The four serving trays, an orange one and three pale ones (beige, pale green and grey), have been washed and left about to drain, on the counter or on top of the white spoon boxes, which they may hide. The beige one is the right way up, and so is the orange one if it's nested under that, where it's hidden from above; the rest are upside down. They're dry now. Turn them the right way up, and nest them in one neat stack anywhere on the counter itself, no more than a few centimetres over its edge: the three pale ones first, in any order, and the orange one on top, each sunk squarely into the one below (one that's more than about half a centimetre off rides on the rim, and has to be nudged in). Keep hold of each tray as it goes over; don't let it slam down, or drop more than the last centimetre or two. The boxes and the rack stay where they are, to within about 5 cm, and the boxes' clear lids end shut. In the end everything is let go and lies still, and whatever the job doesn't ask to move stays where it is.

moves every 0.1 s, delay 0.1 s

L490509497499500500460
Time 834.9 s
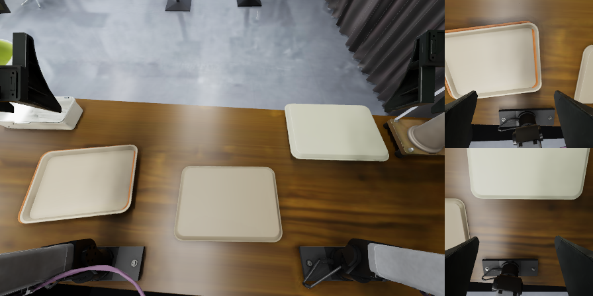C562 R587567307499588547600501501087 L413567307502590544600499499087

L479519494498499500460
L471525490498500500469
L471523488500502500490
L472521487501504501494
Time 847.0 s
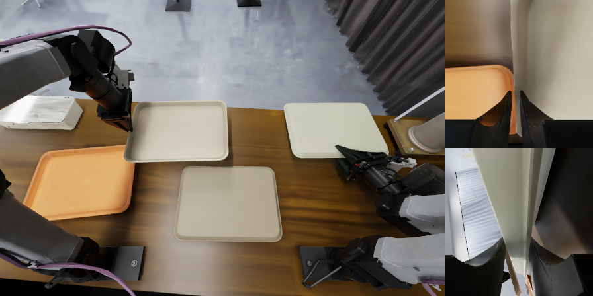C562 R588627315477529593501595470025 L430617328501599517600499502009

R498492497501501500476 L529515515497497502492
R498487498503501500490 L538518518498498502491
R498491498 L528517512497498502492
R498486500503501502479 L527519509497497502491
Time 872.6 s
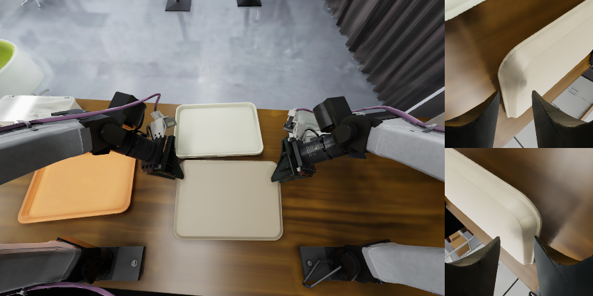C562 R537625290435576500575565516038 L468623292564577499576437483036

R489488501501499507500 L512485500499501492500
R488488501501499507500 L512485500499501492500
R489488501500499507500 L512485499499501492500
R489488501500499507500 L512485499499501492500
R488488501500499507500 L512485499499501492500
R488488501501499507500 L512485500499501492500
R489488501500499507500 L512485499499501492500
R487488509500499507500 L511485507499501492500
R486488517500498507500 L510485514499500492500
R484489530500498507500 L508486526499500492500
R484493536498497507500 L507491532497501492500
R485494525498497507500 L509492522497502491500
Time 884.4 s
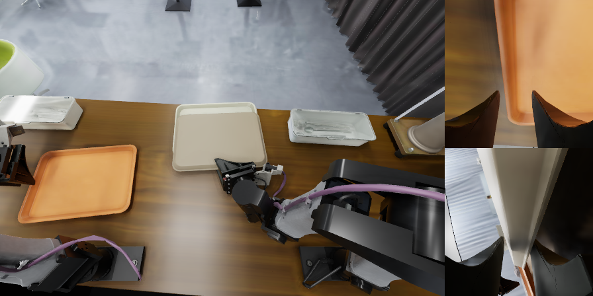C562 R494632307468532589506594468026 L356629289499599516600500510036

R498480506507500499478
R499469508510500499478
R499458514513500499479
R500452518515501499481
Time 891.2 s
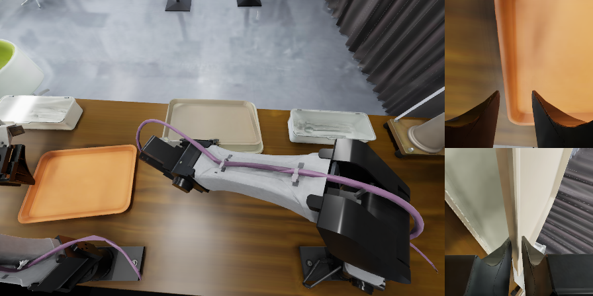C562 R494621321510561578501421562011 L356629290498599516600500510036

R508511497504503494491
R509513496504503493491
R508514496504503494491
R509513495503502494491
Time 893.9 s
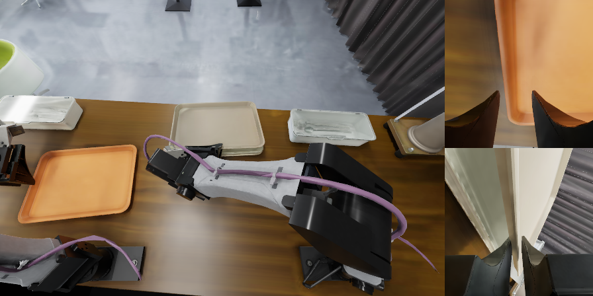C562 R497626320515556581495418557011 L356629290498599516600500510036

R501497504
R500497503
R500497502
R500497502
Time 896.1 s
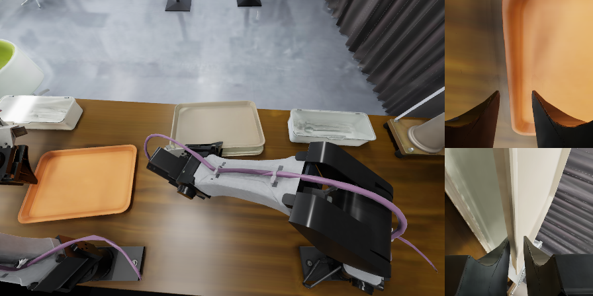C562 R497626321516555582493418557019 L354633291497598518600502510036

R499504487 L507513495
R500505482 L507510495
R499505478 L507509496
R504496474499501503506 L507508496
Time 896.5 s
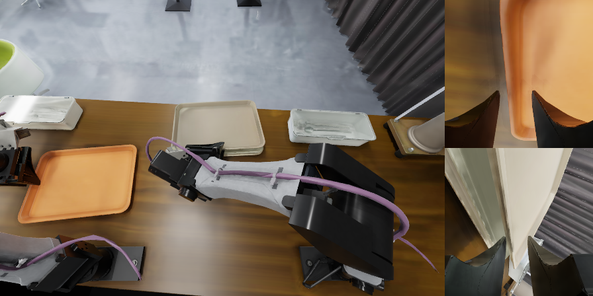C562 R498627319516555582493418556024 L355634291497598518600502510036

R512488472498503505506 L507508496
R523482479498507510507 L505505496498500498464
R530484485498509514500 L503502497499500499464
R529491489497509513500 L501500498499500500485
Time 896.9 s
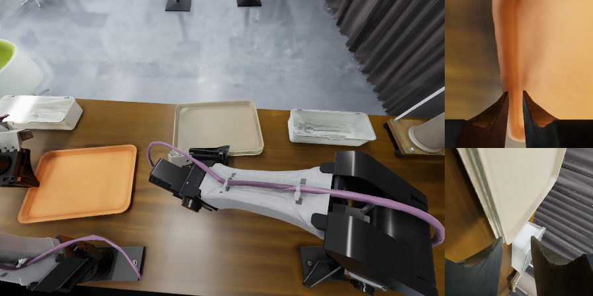C562 R503621313517555582497417556032 L356636290498599517599500510012

R533498491495509512500 L500496499499501500492
R538503492493509512500 L500493500499501500492
R541504492492509512500 L498490501500500500492
R527506492493507510500 L497490501
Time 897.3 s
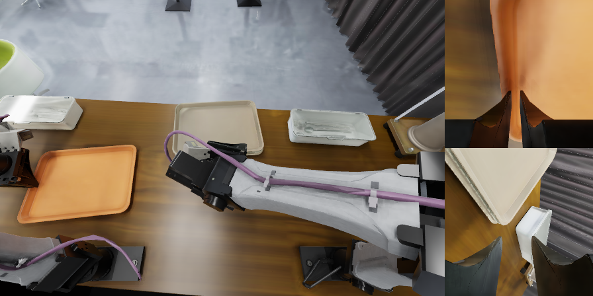C562 R516616311519557580513418555033 L356636290498599516599500510009

R526506492493506510500 L496482503
R531508490492507510500 L495474505
R537507491492508511500 L493469507
R537504492493508513500 L492470509503501503491
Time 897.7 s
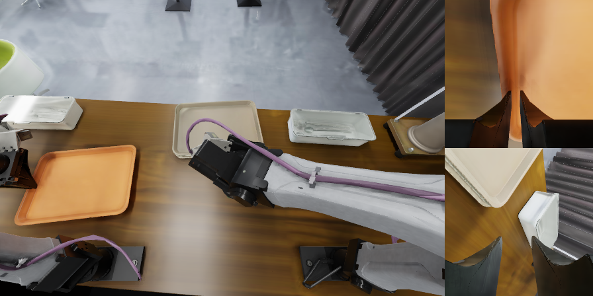C562 R527613311521560577526420555033 L357633289500599514599498510009

R537505490492508513500 L493471508503501503491
R537506490492508513500 L494472507504501503491
R524509491492505510500 L494475507504501504491
R523506490491505510500 L495479507504501504492
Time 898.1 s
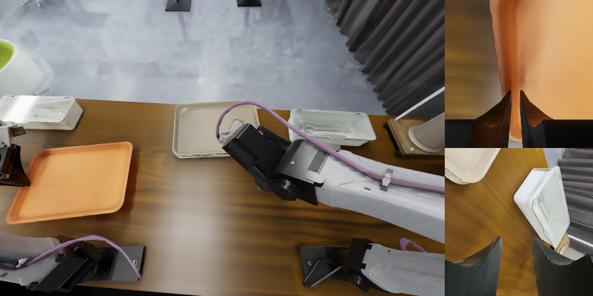C562 R541609310522563575542425551033 L356629289501599513599498510009

R525502490490506512500 L496480506504501504491
R524501491492506512500 L495480506504500504491
R516495491493506513500 L495480506505500503491
R511496490491505512500 L495480506505501503491
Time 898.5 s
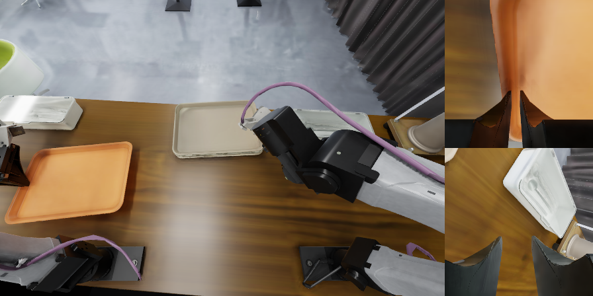C562 R552605309522567571553431548033 L356629289501599512599498510009

R506494493492505513500 L496483507505501504491
R499489498495504514500 L498488506504501502491
R495489499496503513500 L500495503
R494492498496502511500 L501499502
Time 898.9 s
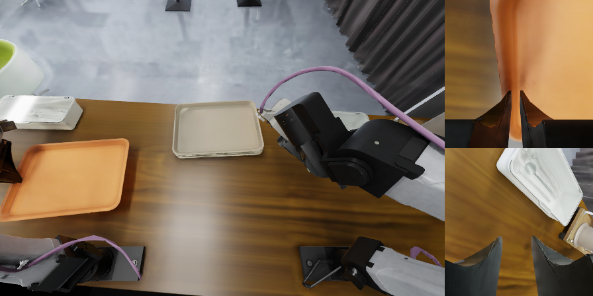C562 R558602307523572566561437547033 L354624290497599516599501510009

R493494498496501510500 L502501501
R493495499497501510500
R493494499497501510500
R493494499497501509500
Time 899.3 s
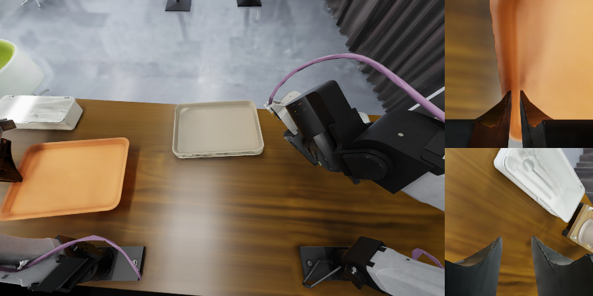C562 R560599307522573565566440546033 L355624291498599517600500510009

R493494499497501509500
R492496499497501508500
R491498499497500507500
R490500500497499507500
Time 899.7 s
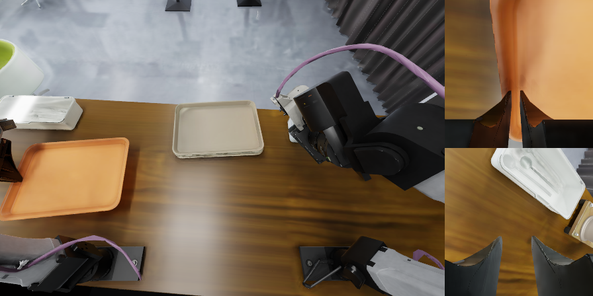C562 R561597306521574564569443544033 L355624291498599517600500510009

R490501500497499506500
R490501499497499506500
R490501499497498505500
R491502500497498504500
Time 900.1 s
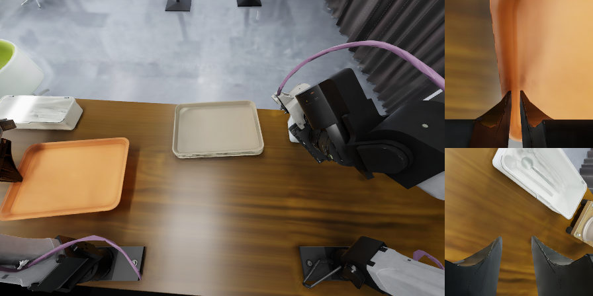C562 R560597306519575563571444544033 L355624291498599517600500510009

R494503500498499503500
R496504500
R498504500
R500503500
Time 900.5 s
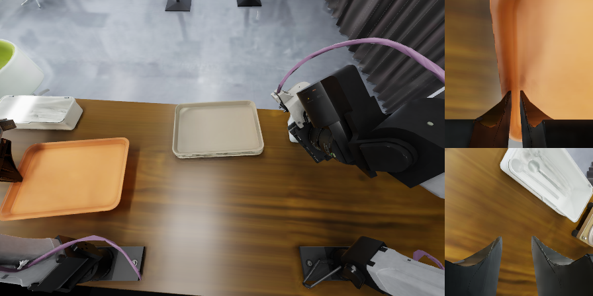C562 R558597306516576563572448545033 L355624291498599517600500510009

hold
hold
hold
R504500498499502501500 L511494505
R509498496499503503500 L522487510
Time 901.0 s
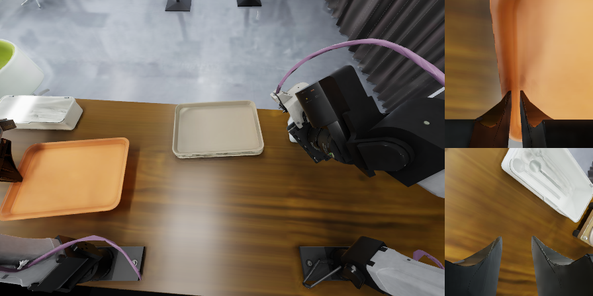C562 R558597306516577562572448546033 L355624291498599517600500509009

R513496493499505505500 L533483515
R514494492499506507500 L537480518
R511492492500505508500 L533484514500497502491
R509492492501505508500 L536492510499496501491
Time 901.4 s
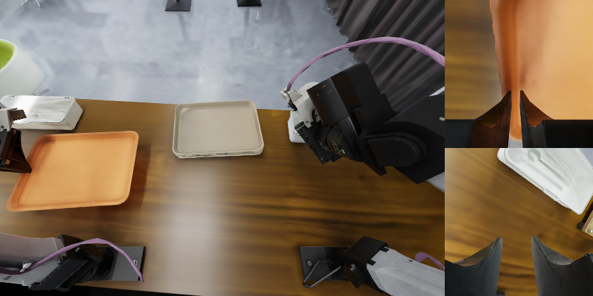C562 R563598304517579558576452543033 L364619297499598518600500506009

R508492493501505508500 L539498509497496500491
R509492493501505508500 L543500510497496500491
R506493495501503506500 L531501505498495500491
R505492495501503507500 L530501504498495500491
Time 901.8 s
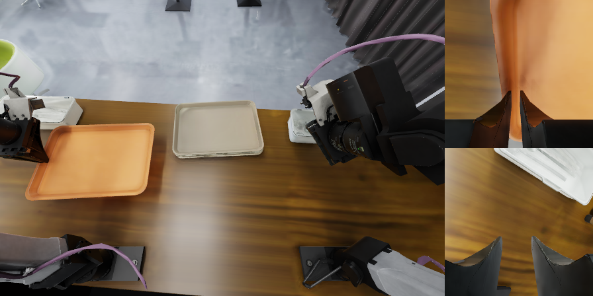C562 R566597302516581556582457538033 L376617303499598518600500505009

R506492494501504507500 L533502505498495500491
R508491493501505508500 L541502510498496500491
R505491495502504507500 L531502506498496500491
R504491496502504507500 L529502507499495501491
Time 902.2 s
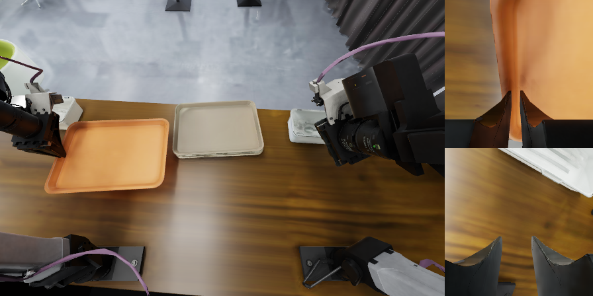C562 R569596300514583554586462535033 L387617307499599517600500505009

R505492495501504508500 L532502508499495501491
R507492494501505508500 L536502510499496501491
R506491494501505509500 L538502512499496501491
R504491495501505509500 L537502514500495501491
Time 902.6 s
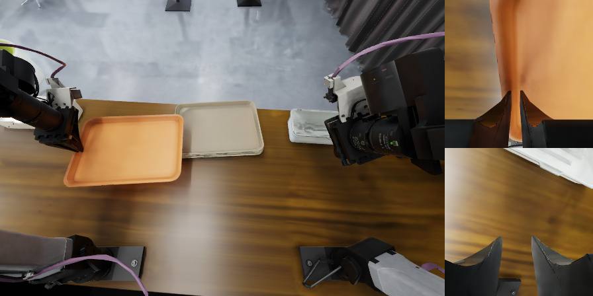C562 R571595299513584553590468529033 L398617311499599516600500505009

R504492495501505509500 L538502516500495501491
R501493496501503506500 L525502513500495501491
R501493496501503506500 L524502516500495501491
R503493496502504507500 L528504518500496502491
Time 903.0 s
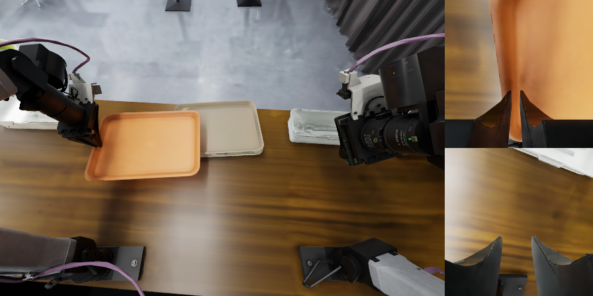C562 R573595298510586551593474524033 L410616315499599516600500506009

R504493496502504508500 L533504520499497501491
R503493495501504508500 L536504520499497501491
R502493495501503507500 L536504521499495501491
R500493497502502506500 L527504515500495501491
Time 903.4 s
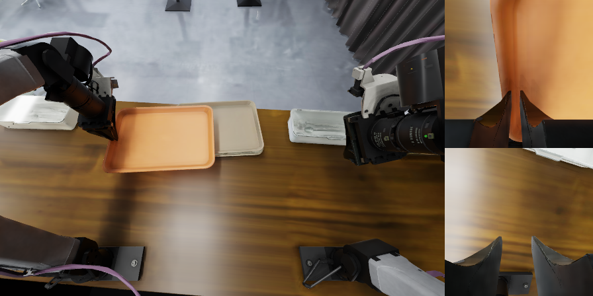C562 R575594296509587549596480519033 L421616320499599516600500505009

R499494498502501504500 L528504515500495501491
R498494498502500503500 L529503517500496502491
R498494498 L525503516500497502491
R499494498 L527505515499497501491
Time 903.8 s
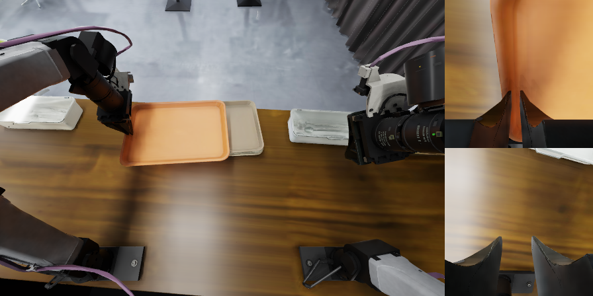C562 R575594296507587549597483517033 L431616325499599516600500506009

R499494498 L527504516499496501491
R499495499 L532504519500497502491
R499497500 L533504518500497501491
L530505516500497501491
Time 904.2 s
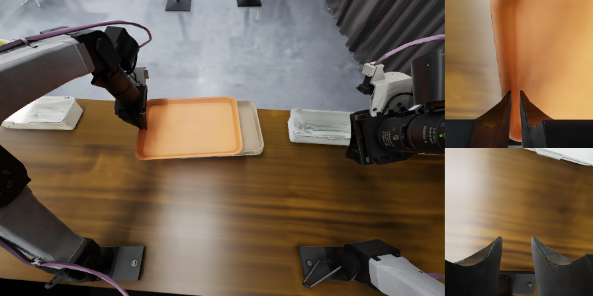C562 R575593296506586550597484517033 L441616330499599515600500506009

L526505516500497502491
L524505515500497502491
L524505515500497502491
L523505514501497502491
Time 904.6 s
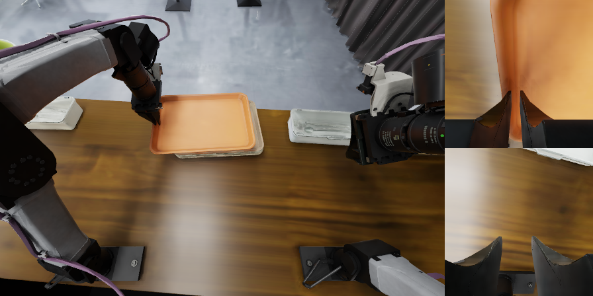C562 R575593296506586551597484517033 L450616334499599515600500506009

L522505513
L518507511
L515508510
L509513508
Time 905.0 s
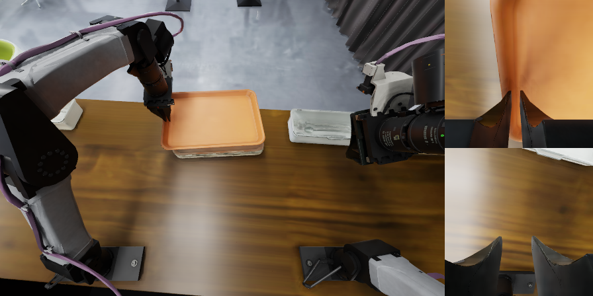C562 R575593296506586551597484517033 L457616337499599515600500507009

L507516506
L504518505
L503519504
L501520501
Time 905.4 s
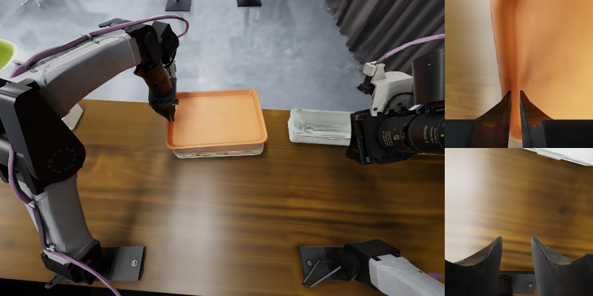C562 R575592296506586551597484517033 L459618339499599517600500508009

L500522497497499502491
L499522497497500502491
L499522498498500502491
L499522497498500502491
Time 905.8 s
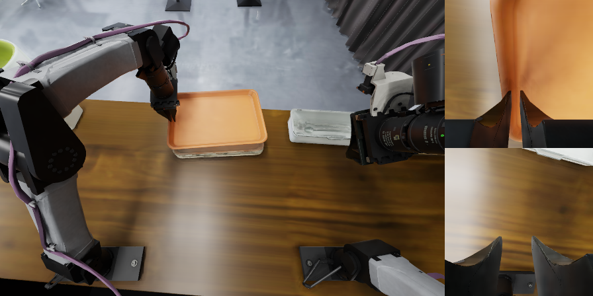C562 R575592296506586551597484517033 L459621340499599517600499508009

L499522497497499502491
L499518497497499502491
L500516498498500502491
L500515498498500502491
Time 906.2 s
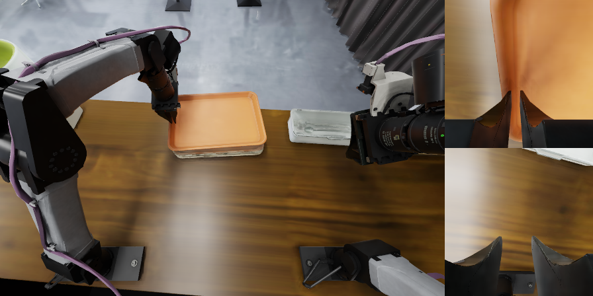C562 R575592296506586551597484517033 L459623339499599517600500508009

L499515497498500502491
L499515497498500502491
L499514497498500502491
L499511497498500502491
